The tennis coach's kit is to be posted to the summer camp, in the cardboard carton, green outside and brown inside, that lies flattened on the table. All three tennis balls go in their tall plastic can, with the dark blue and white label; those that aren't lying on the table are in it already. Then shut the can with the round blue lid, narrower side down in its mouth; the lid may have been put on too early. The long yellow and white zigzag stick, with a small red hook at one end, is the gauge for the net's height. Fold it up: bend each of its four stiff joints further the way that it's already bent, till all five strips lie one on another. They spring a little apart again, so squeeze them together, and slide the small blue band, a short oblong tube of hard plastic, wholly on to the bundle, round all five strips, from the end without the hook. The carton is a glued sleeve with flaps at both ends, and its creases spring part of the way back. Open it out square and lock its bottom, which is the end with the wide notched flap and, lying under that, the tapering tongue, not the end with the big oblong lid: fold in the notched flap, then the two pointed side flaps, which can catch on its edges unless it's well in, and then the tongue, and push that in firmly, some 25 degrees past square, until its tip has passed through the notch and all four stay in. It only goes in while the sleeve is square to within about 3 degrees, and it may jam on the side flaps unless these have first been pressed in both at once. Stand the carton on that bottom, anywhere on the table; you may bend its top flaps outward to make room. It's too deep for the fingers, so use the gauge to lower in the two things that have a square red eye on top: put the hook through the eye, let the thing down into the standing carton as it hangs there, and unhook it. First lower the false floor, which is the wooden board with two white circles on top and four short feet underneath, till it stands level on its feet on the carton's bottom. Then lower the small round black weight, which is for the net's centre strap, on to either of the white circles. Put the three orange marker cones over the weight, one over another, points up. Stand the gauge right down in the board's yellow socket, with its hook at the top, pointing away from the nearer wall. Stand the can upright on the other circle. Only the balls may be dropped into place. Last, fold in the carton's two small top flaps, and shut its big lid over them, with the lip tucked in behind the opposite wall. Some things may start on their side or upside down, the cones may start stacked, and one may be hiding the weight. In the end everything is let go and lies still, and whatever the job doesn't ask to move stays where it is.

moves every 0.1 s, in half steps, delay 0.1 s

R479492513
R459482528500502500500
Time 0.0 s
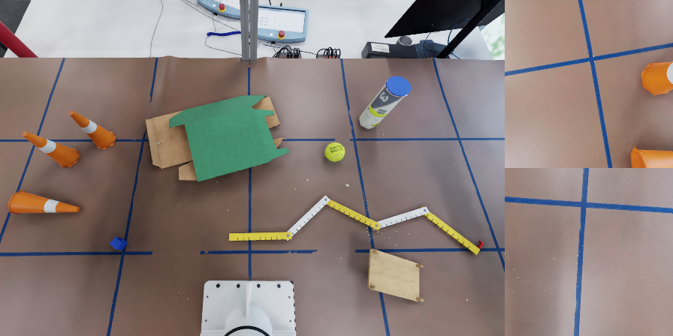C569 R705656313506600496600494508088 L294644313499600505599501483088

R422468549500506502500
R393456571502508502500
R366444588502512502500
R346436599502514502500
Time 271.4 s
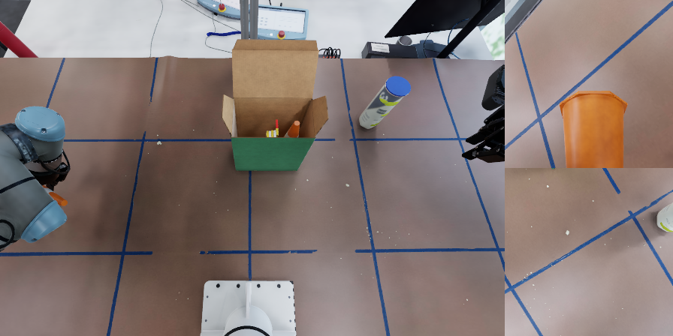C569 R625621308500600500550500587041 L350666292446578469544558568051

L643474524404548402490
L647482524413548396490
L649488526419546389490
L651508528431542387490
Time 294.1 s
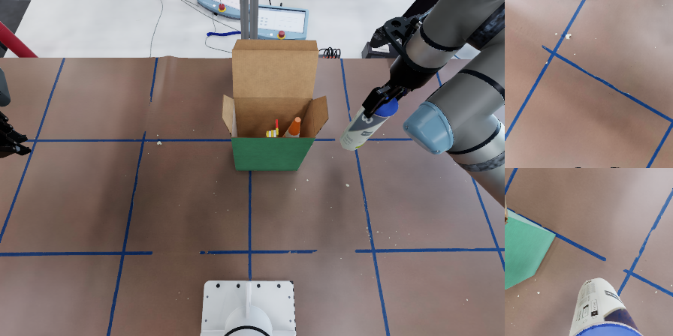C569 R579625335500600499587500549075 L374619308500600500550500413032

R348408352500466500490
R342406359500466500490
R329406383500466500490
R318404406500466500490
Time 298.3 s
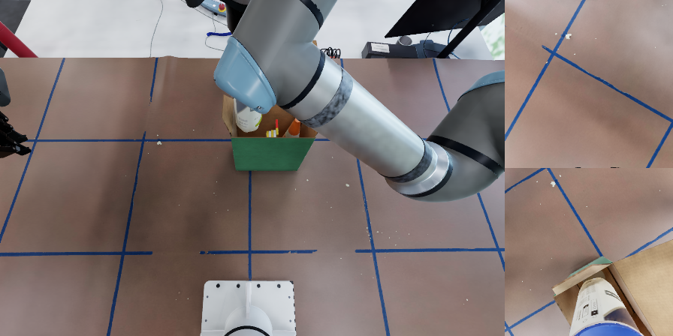C569 R500604338499600500550501586075 L374619308500600500550500413032

R500650498
R502650498
R502642498
R502634498
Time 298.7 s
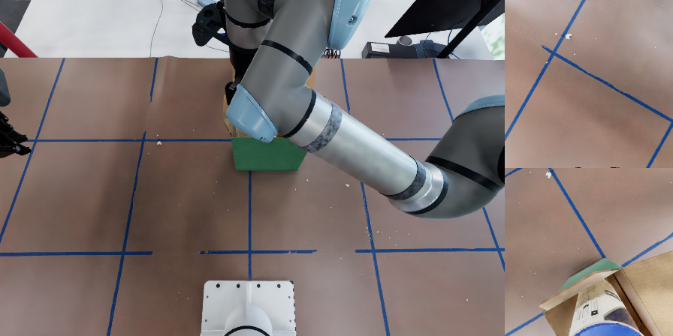C569 R500619338499600500550501586075 L374619308500600500550500413032

R502624498
R502616498
R502598498
R502584500
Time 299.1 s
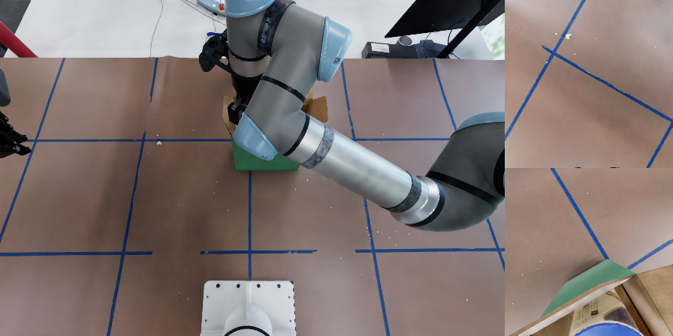C569 R499634338499600500550501586075 L374619308500600500550500413032

R504568500
R504558502
R504542502
R504528502
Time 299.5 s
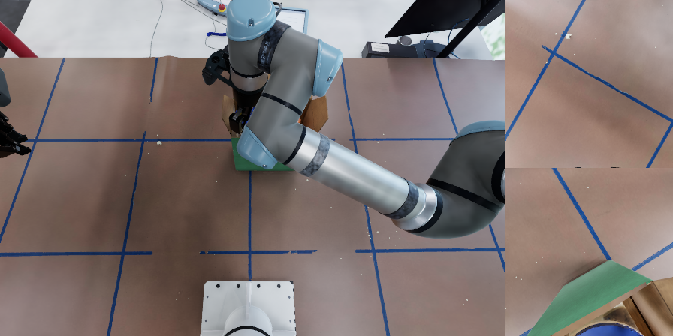C569 R499642337499600500550501586075 L374619308500600500550500413032

R504518502
R504510502
R502506502500500500514
R502502502500500500508
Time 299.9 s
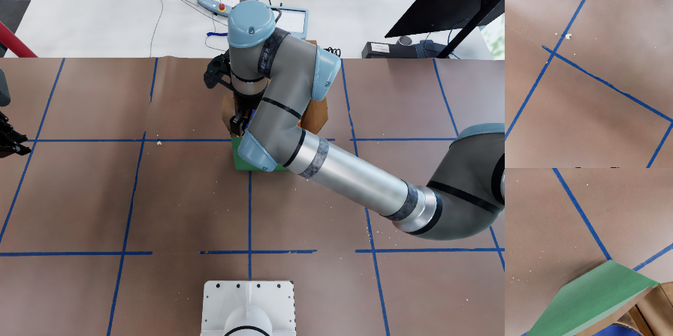C569 R499645337499600500550501586075 L374619308500600500550500413032

R502502502500500500508
R502500500500500498508
hold
hold
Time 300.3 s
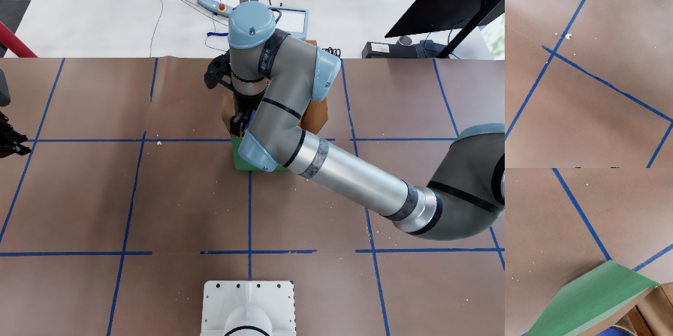C569 R500646338499600500550500586083 L374619308500600500550500413032

hold
hold
R498496500
hold
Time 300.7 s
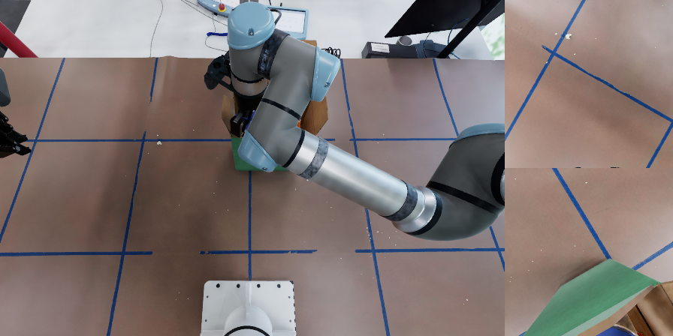C569 R500646337499600500550500586083 L374619308500600500550500413032

hold
hold
R500476502 L528500507502490498469
R502454502 L555500516500482496469
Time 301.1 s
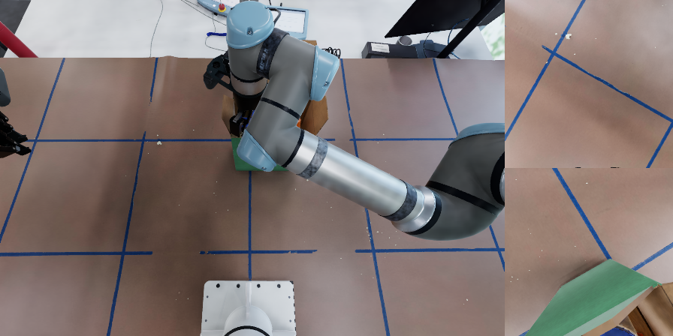C569 R500645337500600500550500586083 L375619308500600500550500413032

R502420502500500502460 L601502528500462492469
R502394502500502502460 L636502538499446488490
R500364502500516508460 L672502547495426482483
R500342502501528512490 L696502552493410478500
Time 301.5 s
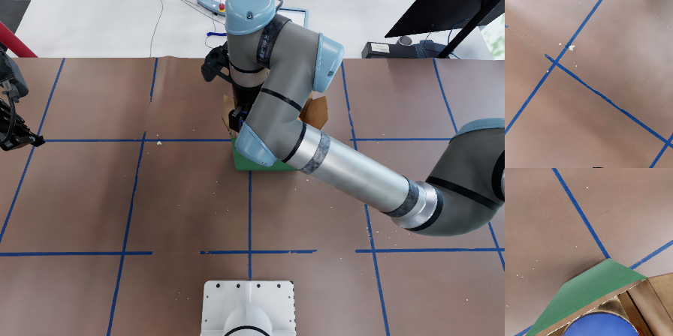C569 R500637337499600500551501586076 L385619311503600500561499421001

R520328501499548518460 L713500557489394474500
R542322500495562524460 L721500559485384473500
R592356498491576530460 L725500558481378471500
R636392496489584532460 L727500558477374471500
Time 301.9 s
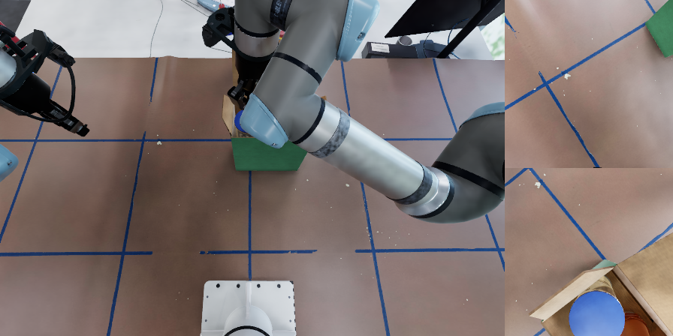C569 R502615338491600500567506574030 L413619319514599500590487459000

R674436495483588535471 L729500558473374471500
R696462492481592535485 L729500560469374471500
R706488491477590535500 L731500560465378471500
R712506489475588535500 L731500560463382472500
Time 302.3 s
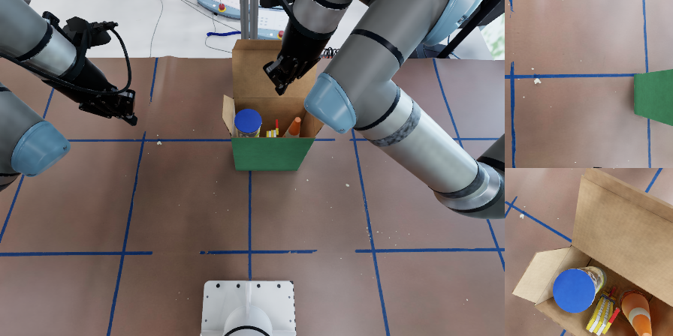C569 R523608337476597500587521544001 L439619327526596500596474511000

R692532490475576531500 L721500557465396473500
R672554489477568527500 L706500553467408477500
R630570490481552523500 L676500545471428481500
R594578492485540517500 L648500538477444485500
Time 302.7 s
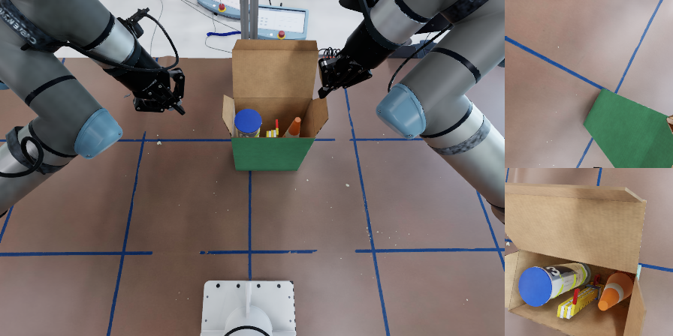C569 R545612337464593500593536512001 L465619334537593500579469553000

R558560494489526513500 L603500526484464491500
R534542497492516506500 L565500515490478494500
R520524499496510504500 L536500508494490496500
R510512500 L518502503
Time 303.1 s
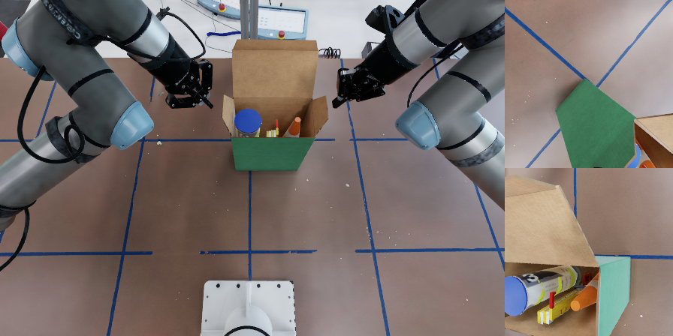C569 R551619336460592500592540501001 L477619337540592500569470566000

R506506500 L508502502
R504504500 L504502500
R504504498
R502504498
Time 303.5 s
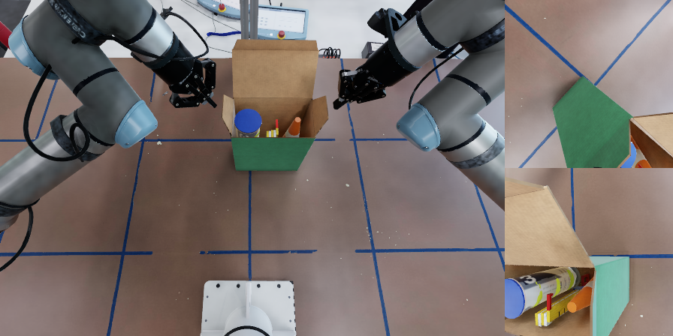C569 R552620336459591500591541499001 L478619337541591500568470567000

R502502498
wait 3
R500520500 L500522500
R500542500 L500542500
R486548501 L514548501
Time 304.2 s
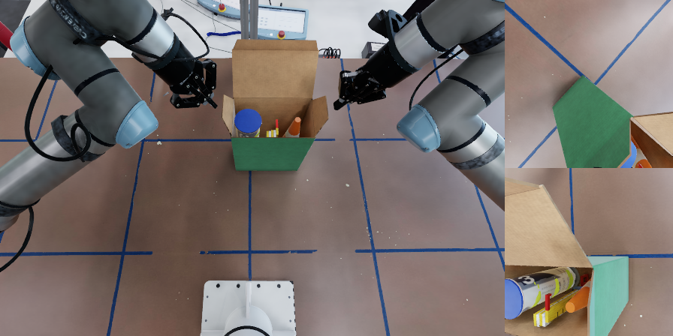C569 R552620336459591500591541499001 L478620337541591499568470567000

R472550501 L526548501
R450530500 L548528500
R434512501 L566508501
R420506499 L580502501
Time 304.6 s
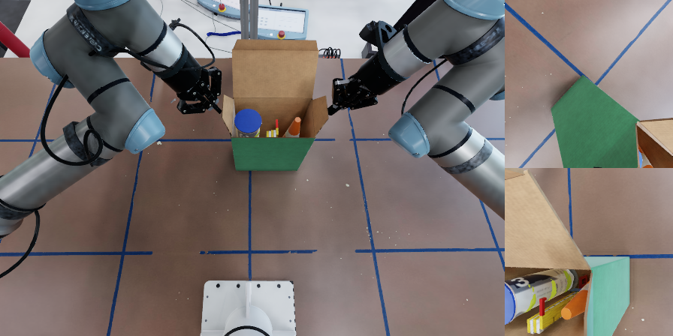C569 R549626336459591500591541499001 L481625337541591499568470567000

R412508500 L588504500
R414524500 L586520500
R416538500 L584536500
R430544501 L570544501
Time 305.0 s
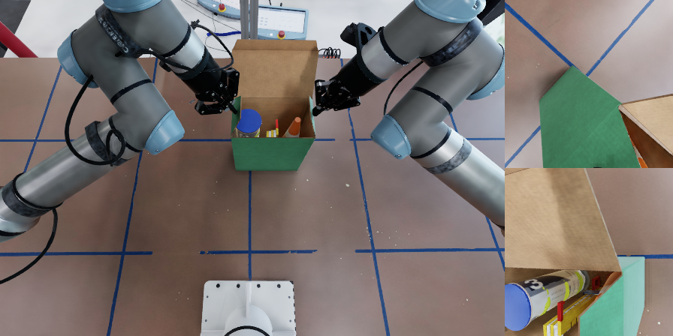C569 R538628336459591500591541499001 L493626337541591499568470567000

R444548500 L558548500
R462536500 L540538500
R476524501 L524526499
R492490500 L506490500
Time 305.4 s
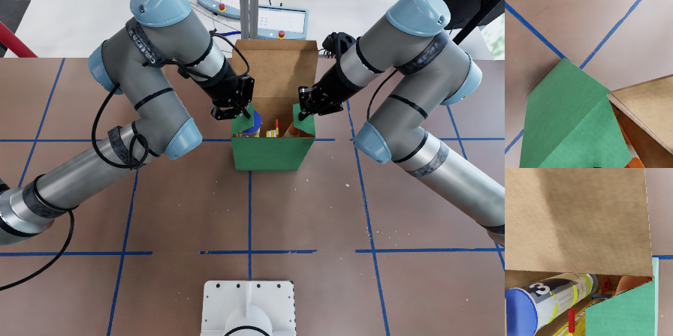C569 R533633336459591500591541499001 L499631337541591499568470567000

R504460500 L494460500
R516424501 L482424501
R526396501 L472394503
R528392501 L472392503
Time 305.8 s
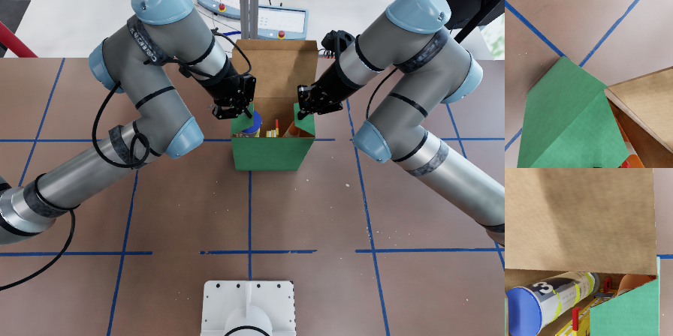C569 R533628336459591500591541499001 L499627336541591499568470567000

R526396501 L472398501
R509408516496514496530 L452426494502500502540
R491418532492530492530 L429452487502500504540
R472414555485562485530 L389474477502504508540
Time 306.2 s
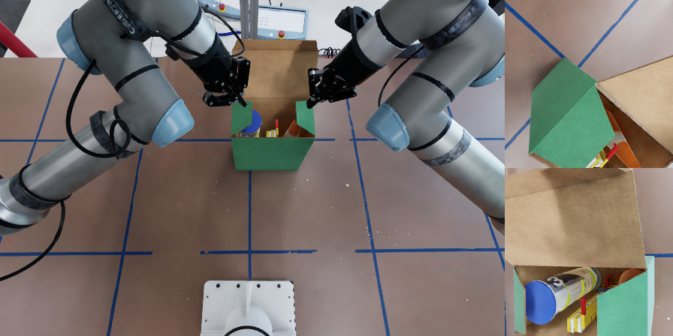C569 R535617336460592500592540497001 L495616336541591499568470567000

R457408574479590479529 L353492468501504512540
R450404588477616475516 L318500460501508516540
R446400594477632473500 L294506453501508518540
R442402599481644473500 L280508449501510522540
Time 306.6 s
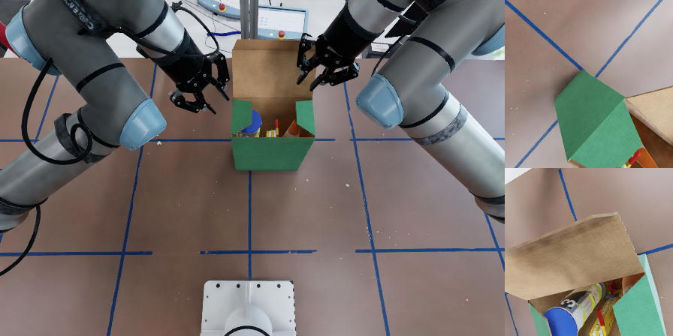C569 R531607344468595505588531465031 L480615333536593499571473565041

R442402599485650475500 L272508448501512524540
R436408605493652478500 L267508446501512526536
R433412611497654480500 L265508444503512526522
R438454601503636484500 L263508444503514526510
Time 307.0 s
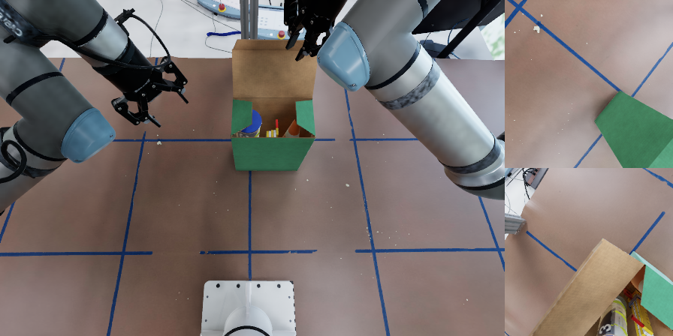C569 R523596356484598513553519417031 L453616327527596498576480562079

R446496584505616488500 L263508444503514526508
R462530558506580492500 L263508444503514526500
R475552535504550496500 L263508444503514526500
R485544519502526498500 L265508442503512526500
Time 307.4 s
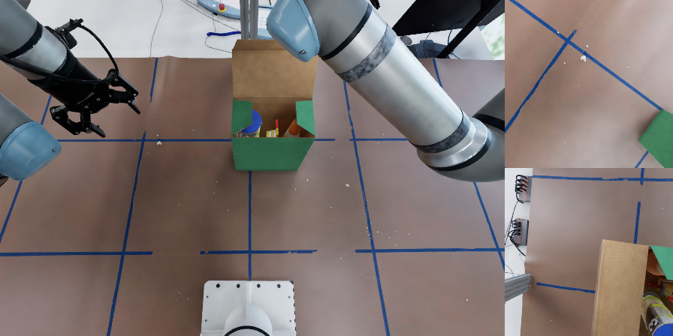C569 R517594367498598518508519402031 L425617320517599498581487557088

R492532508502512500500 L265506442505512526500
R496518504 L277506445505510522500
R498512502 L288506447505510520500
R500506500 L318504456503508516500
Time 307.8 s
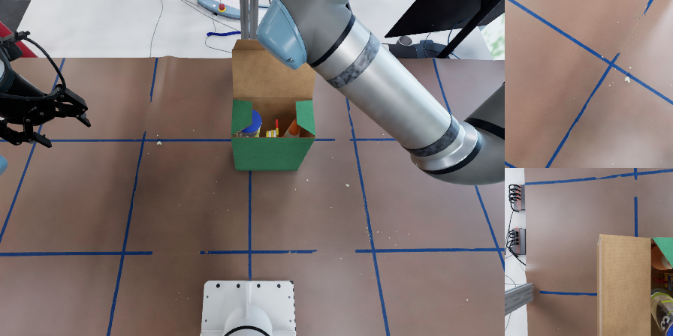C569 R516598369500598520500520402031 L397619314506600499585495553088

L346504461503506512500
L395502472502504508500
L433500483
L464498490
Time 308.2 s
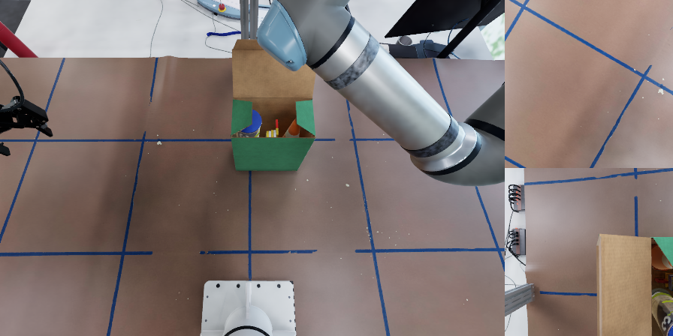C569 R516599369500598520500520402031 L378619309501600500586499550088

L480498495
L490498498
L494498500
L496498500
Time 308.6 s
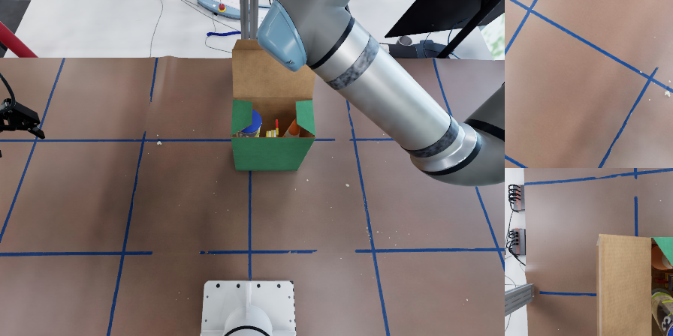C569 R516599369500598520500520402031 L375619308500600500587500550088

L496498500
hold
hold
hold
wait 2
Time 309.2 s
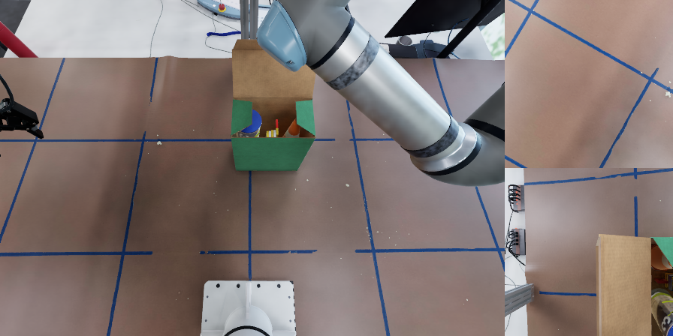C569 R516599369500598520500520402031 L374619308500600501587500550088

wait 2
R500516504
R500530508
R501546512498502500500
R501556514
R501558514
R501558514
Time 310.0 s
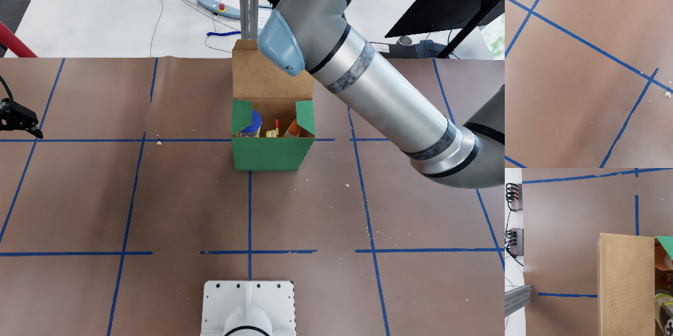C569 R516604370500598519500519402031 L374619308500600501587500550088

R500544510512500499500
R500530506526500499500
R500518500546500500500
R498506496560500499500
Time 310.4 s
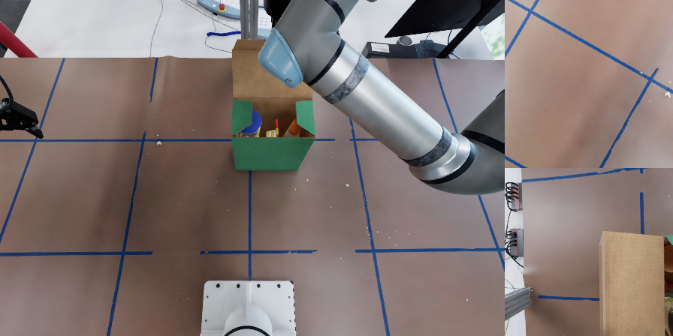C569 R516609371501597523499523403031 L374619308500600501587500550088

R498502496570500501479
R498500494576500501479
R498498494578500501479
R498498494580500501490
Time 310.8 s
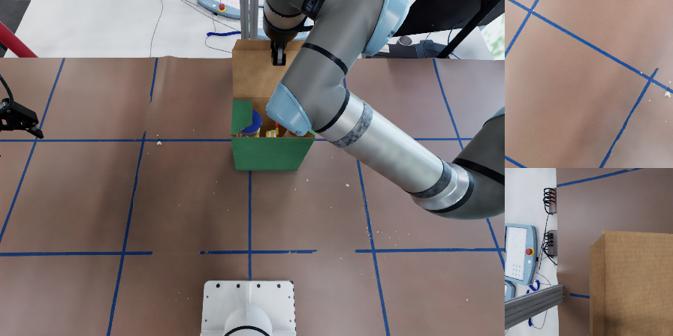C569 R516610371501587549500549413024 L375619308500600501587500550088

R500500492580500501493
R500500492580500501500
R500500492570500501500
R500500492562500501500
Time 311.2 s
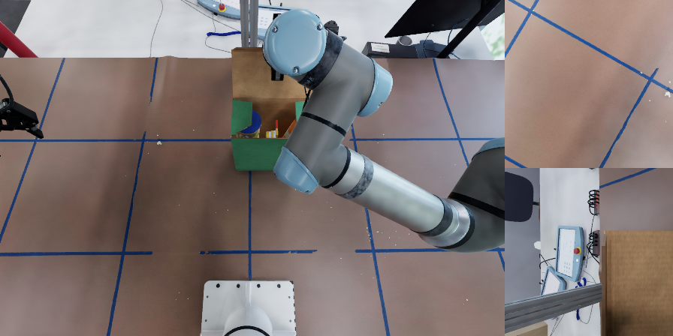C569 R516610371501563578501578437010 L375619308500600501587500550088

R500500494542500502500
R500500494528500501500
R500502496500500502500
R500504496478500501500
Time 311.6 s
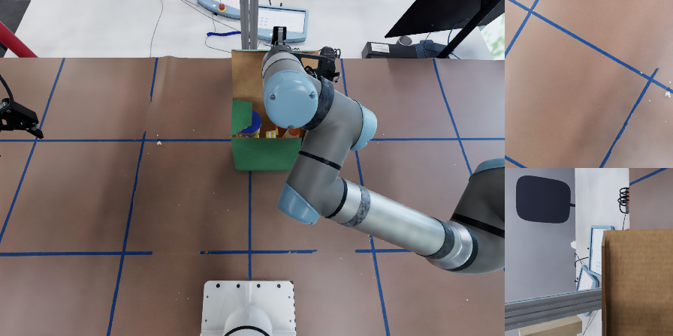C569 R516610370501550587500587450010 L375619308500600501587500550088

R500508494450500500500
R500506494428500501500
R500508492412500502540
R502510490404502502540
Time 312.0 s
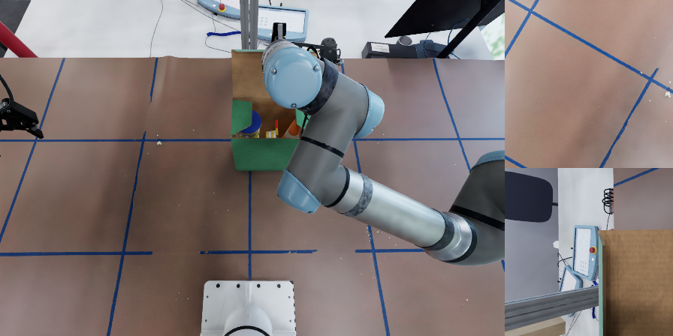C569 R516611370501566575500575434010 L375619308500600501587500550088

R501512486398502502540
R501510484396502502540
R499502486398502502530
R499500486398502502517
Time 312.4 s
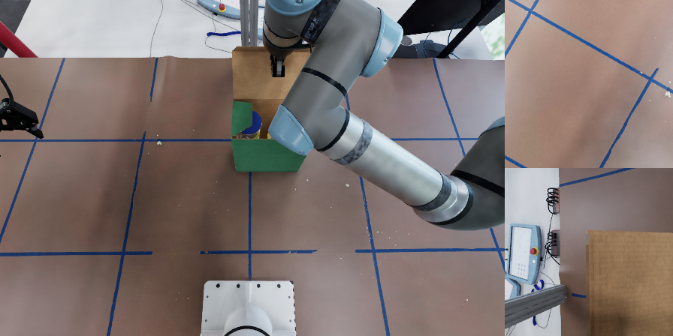C569 R516614368501589545500545411044 L375619308500600501587500550088

R499492474408502502505
R498482462418502504500
R498470442430502503500
R497460426438502503500
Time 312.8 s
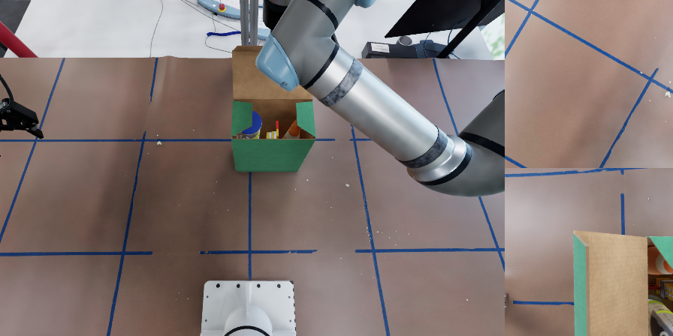C569 R516615365501600507500507400055 L375619308500600501587500550088

R496458412436502503500
R496456404432502503500
R496464404424502503500
R496468406418502502500
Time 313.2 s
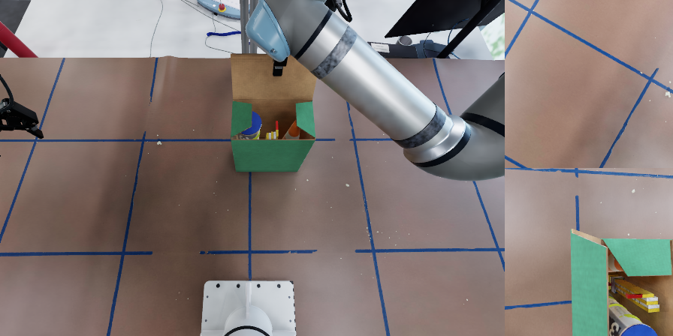C569 R516611355501598479500479402055 L375619308500600501587500550088

R495476422424502503500
R495482436432502503500
R496486458452502502500
R497490474470502501500
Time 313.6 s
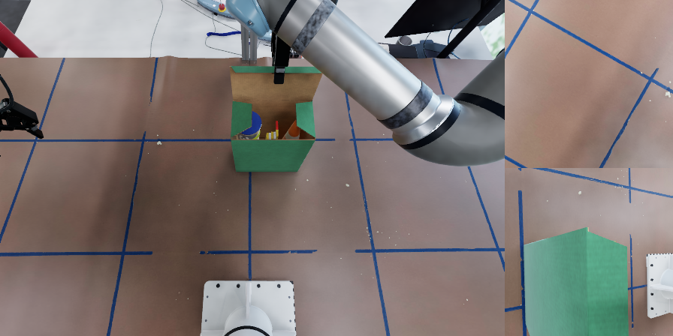C569 R516608344501584446499446416055 L375619308500600501587500550088

R497492488484502501500
R498494496494500500500
R498494500
R498496500
